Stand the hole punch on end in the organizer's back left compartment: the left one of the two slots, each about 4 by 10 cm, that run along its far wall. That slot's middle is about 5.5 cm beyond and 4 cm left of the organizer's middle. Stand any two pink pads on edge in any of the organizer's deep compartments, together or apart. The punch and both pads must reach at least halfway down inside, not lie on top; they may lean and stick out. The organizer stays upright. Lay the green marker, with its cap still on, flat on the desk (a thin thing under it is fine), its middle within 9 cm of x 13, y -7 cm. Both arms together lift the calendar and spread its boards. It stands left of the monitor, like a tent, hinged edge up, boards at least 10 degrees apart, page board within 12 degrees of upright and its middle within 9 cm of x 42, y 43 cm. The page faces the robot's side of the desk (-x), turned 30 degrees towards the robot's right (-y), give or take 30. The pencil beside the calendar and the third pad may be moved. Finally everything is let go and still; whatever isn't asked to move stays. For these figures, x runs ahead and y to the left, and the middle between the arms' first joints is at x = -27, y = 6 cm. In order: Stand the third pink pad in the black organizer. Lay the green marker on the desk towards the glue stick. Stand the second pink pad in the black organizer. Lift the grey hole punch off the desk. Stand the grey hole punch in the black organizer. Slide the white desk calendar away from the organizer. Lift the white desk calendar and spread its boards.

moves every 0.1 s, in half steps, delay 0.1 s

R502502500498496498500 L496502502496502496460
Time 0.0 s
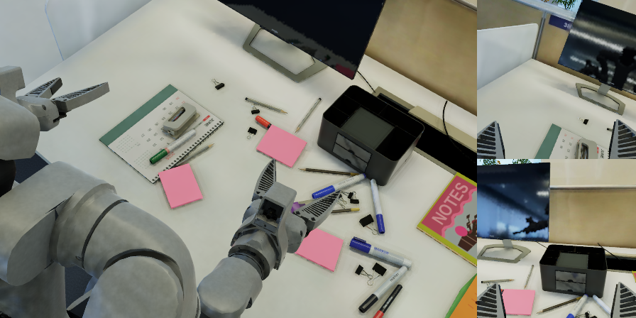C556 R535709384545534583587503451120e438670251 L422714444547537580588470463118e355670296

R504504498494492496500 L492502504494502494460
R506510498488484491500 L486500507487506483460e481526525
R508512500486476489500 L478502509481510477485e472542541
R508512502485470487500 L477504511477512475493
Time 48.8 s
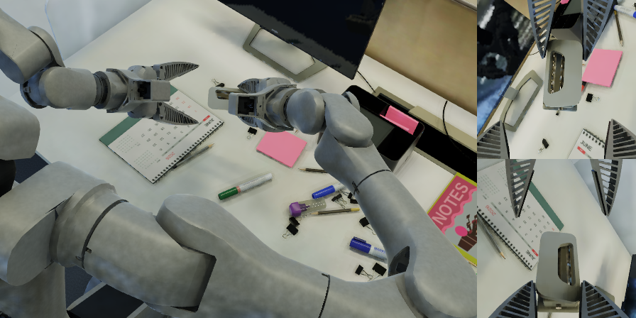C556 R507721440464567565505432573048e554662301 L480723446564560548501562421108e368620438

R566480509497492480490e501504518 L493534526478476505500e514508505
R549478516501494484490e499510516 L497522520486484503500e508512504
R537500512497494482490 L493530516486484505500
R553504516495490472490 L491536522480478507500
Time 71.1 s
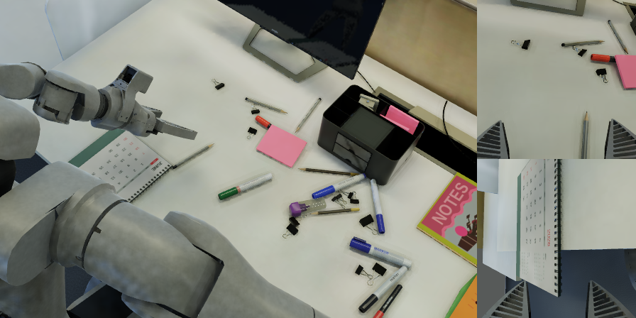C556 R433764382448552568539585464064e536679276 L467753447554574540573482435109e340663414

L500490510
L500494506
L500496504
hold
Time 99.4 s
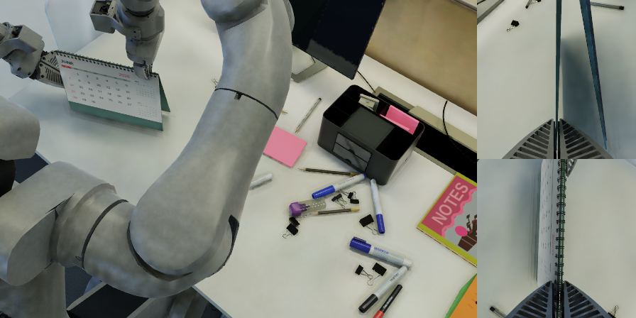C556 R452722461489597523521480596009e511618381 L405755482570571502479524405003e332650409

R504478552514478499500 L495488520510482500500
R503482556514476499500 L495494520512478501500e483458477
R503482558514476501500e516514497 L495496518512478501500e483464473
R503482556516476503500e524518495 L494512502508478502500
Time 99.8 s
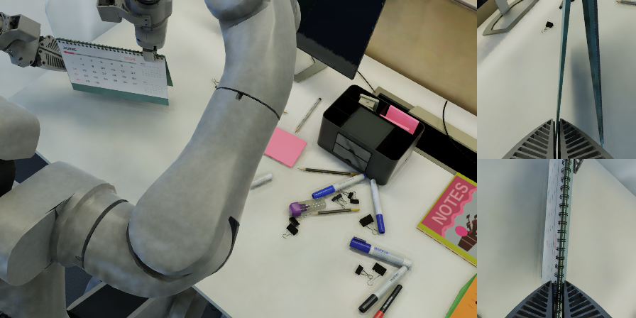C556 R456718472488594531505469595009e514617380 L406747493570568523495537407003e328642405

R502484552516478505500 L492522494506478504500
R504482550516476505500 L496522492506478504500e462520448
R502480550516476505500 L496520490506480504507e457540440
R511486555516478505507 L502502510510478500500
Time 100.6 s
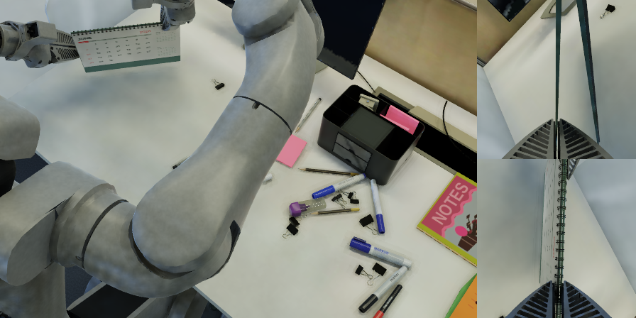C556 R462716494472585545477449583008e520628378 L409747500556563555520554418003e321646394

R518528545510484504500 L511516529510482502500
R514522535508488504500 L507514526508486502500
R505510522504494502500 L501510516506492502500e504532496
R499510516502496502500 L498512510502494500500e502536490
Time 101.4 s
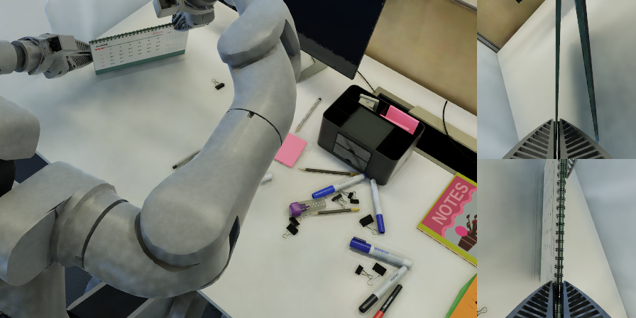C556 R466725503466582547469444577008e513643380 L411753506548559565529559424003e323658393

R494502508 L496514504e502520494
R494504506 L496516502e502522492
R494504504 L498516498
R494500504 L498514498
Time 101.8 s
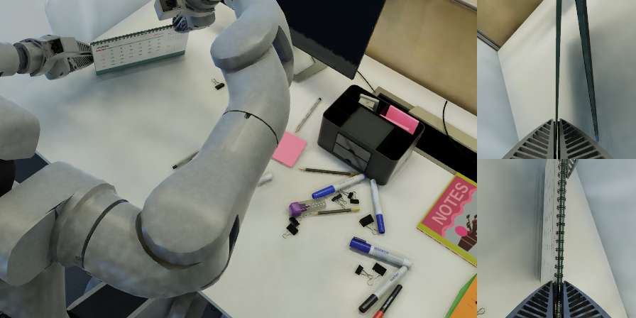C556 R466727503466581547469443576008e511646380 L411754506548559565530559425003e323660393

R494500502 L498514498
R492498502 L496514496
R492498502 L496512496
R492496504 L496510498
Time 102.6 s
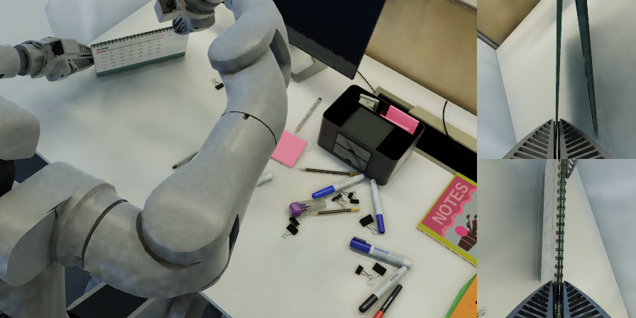C556 R466728503465581547469443576008e510647380 L411756506548559565529559425003e324661393

R496494504 L498504498
R496494504 L498504498
R496494502 L498504498
R496496502 L498504498
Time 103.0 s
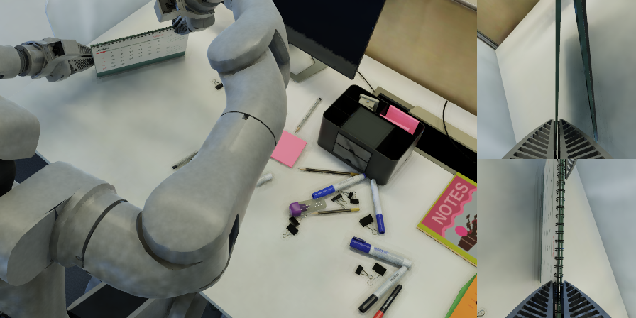C556 R466728503465581547469443576008e510647380 L411756506547559565529559425003e324661393

R498496502
R498494502
hold
hold
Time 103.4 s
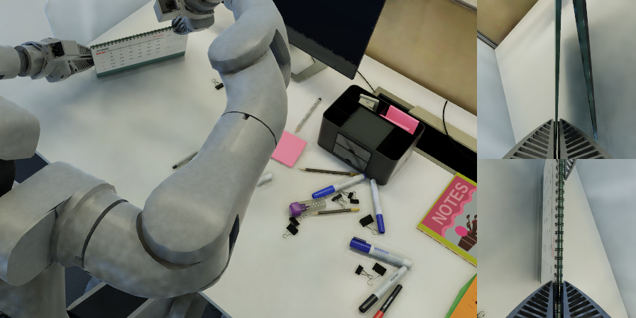C556 R466728503465581547469443576008e510647380 L411756506547559565529559425003e324661393

hold
hold
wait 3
R500500502500500500522
R500500502500500500522
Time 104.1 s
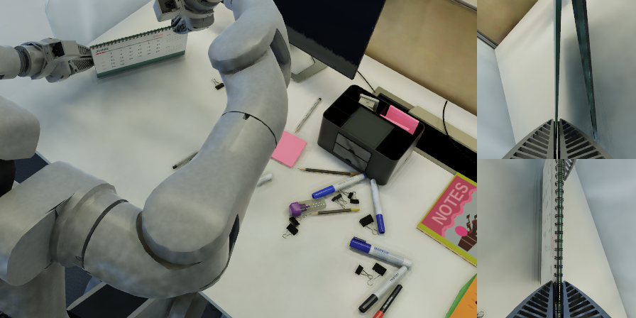C556 R465727504465581547469443576015e511647380 L411756506547560565529559425003e324661393

R500504498500500500513
R500506494
R504504498
R506500502
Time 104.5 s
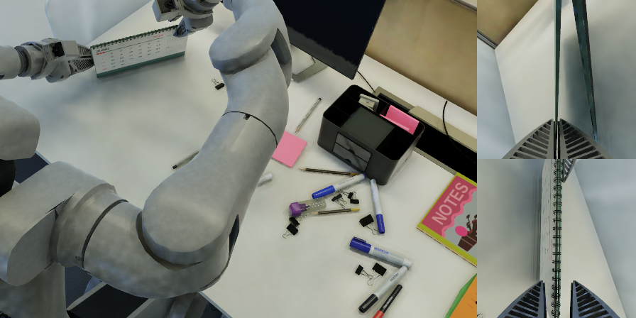C556 R465727504465581547469443576028e511646380 L411756506547560565529559425003e324661393

hold
R507486486
R515468477
R530452465
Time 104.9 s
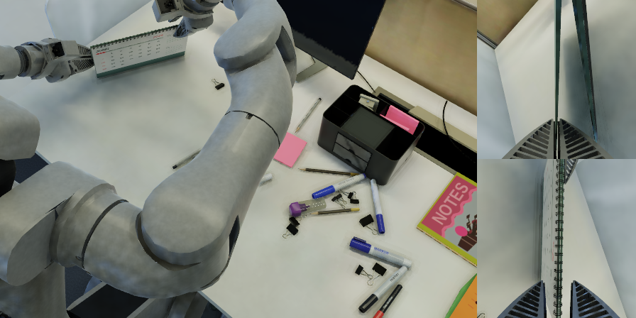C556 R465725501464581546469443576028e516642378 L411756506547560565529559425003e324661393

R534450454 L500500502496498498500
R531460441 L498502504490498496500
R529468437 L498502508488500495500
R522480451 L498498510492500496500
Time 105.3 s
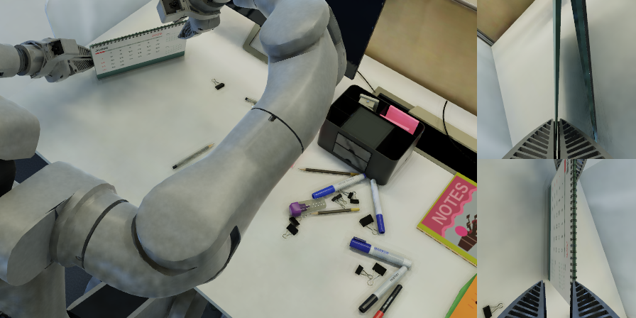C556 R470718489464581546469443576028e530631372 L410757506548562562530555422003e324661394

R520480451e548478460 L500498508490500496500
R519482441e552480452 L502500506486500493500
R516482453 L502498508490500496500
R518480457 L502498508490500496500
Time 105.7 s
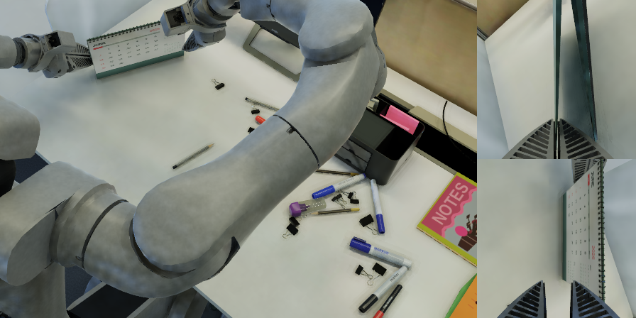C556 R472716479464581546469443576028e540625364 L410758507550565557531548418003e325661396

R520484453 L502500506488500493500
R518486455 L500498508490500496500
R515488473 L502498506494500496500
R513490479 L502498506492500496500
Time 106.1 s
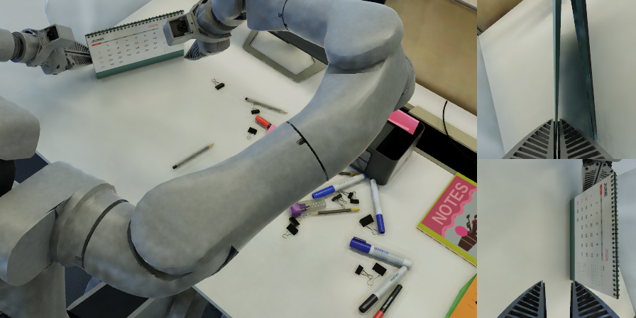C556 R474714470464581546469443576028e545622357 L410759508552567553532542415003e326661398

R511492478 L502500506488500495500
R509492480 L502500508488500495500
R508494490 L502498506494498496500e506508504
R506496498 L500498506492498496500e508510506
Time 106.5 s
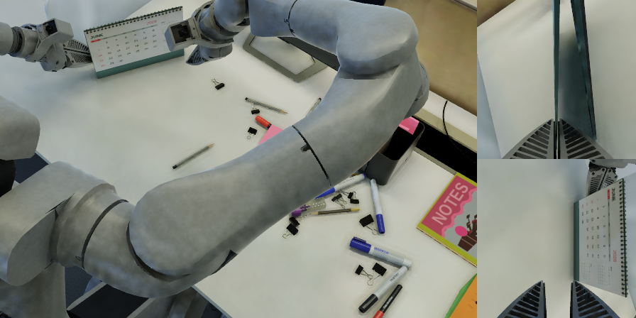C556 R475713466464581546470443576028e547620354 L410759509553569549534536413003e328661400

R506498502 L500504506486500493500
R504500502 L497502512482500493500
R504500502 L499502512482498491500
R504500502 L500502510482498493500
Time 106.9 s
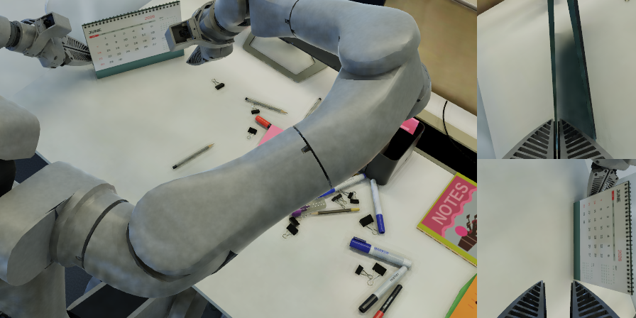C556 R476713466464581547469443576028e547620354 L409761510556572541535525409003e330662403

L500502510484498493500
L500502508488498493500
L502500508492498496500
L502500504492500496500
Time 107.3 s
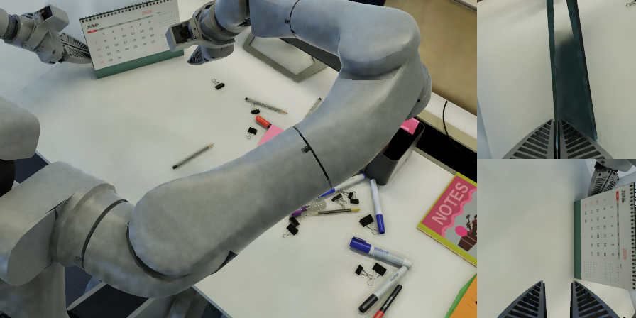C556 R476712466465581547469443576028e547620354 L409762511558573535536516408003e333663406

L502500502494500496500
hold
L504500502496500498500
hold
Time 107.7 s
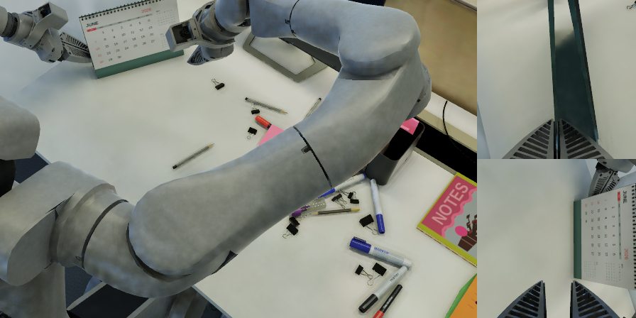C556 R476712466465581547469443576028e547620354 L409762511559573533536512408003e334663408

hold
hold
hold
L500500498500500500514
L500500498500500500511
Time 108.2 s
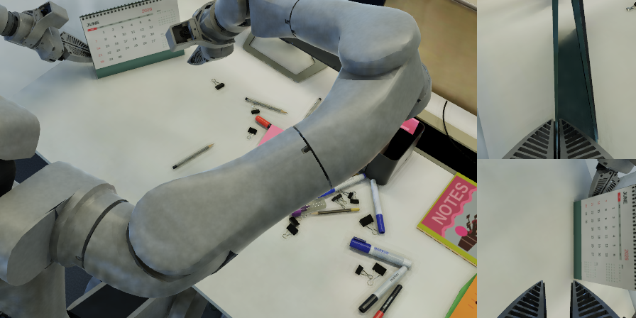C556 R476712466465581547469443576028e547620354 L409762511560573533536512407007e335663408

L500500500500500500507
hold
hold
hold
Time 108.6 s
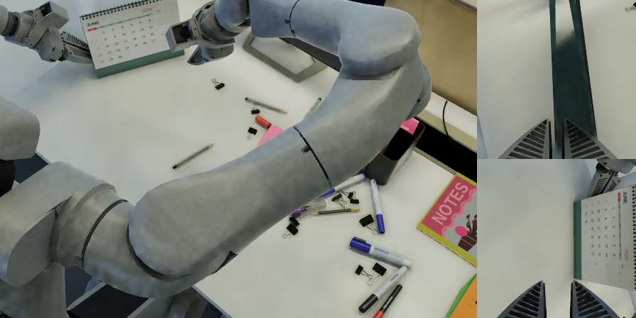C556 R476712466465581547469443576028e547620354 L409762511560573533536512407012e334663408

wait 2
L490496496
L480494493
L469488485
L463486478
L462478462500492500500
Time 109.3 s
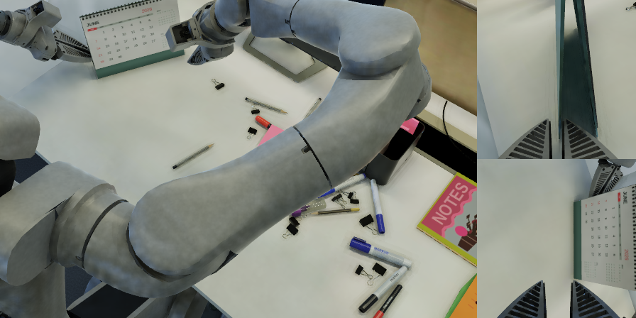C556 R476712466465581547469443576028e547620354 L403759510560573533537512408012e330660404

L464472450498486500500
L466480420494478504500
L468480406494472504500
L471484389492468506500
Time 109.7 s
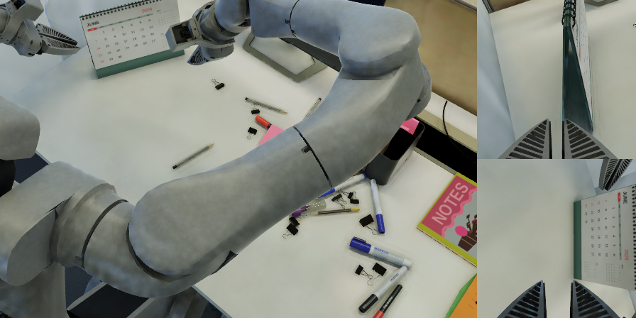C556 R476712466465581547469443576028e547620354 L398745504554571545552515416012e321654392

L471484383490466504500
L482484407492474500500
L489488433496480500500
L495492468498490500500
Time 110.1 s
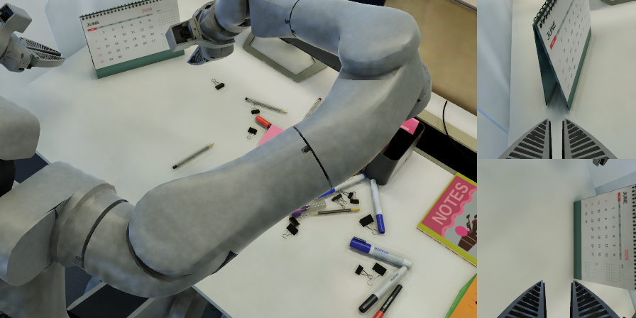C556 R476712466465581547469443576028e547620354 L393741487543573553567513427012e314656376

L501498486
hold
hold
hold
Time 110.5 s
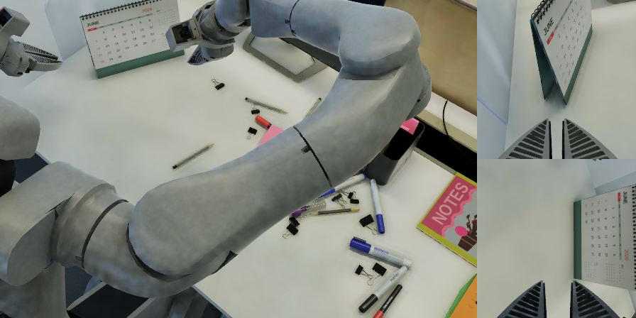C556 R476712466465581547469443576028e547620354 L393741486543573553568512428012e314657373

hold
hold
hold
hold
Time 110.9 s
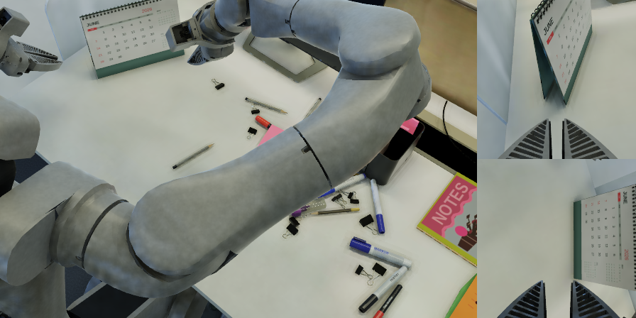C556 R476712466465581547469443576028e547620354 L393741485543573553568512428012e314657373

hold
hold
hold
hold
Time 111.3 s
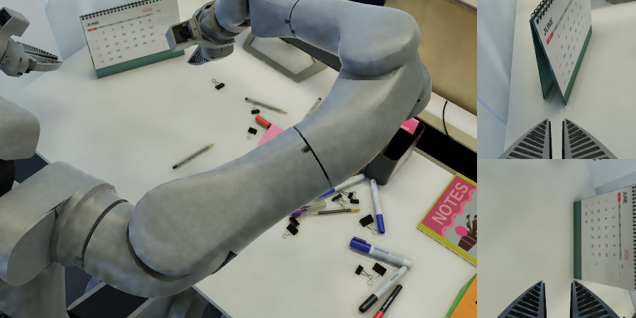C556 R476712466465581547469443576028e547620354 L393741485543573553568512427012e313657373

hold
hold
hold
hold
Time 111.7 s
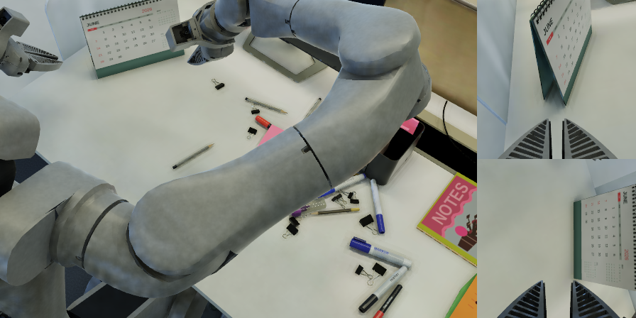C556 R476712466465581547469443576028e547620354 L393741485543573553568512427012e313657373

done
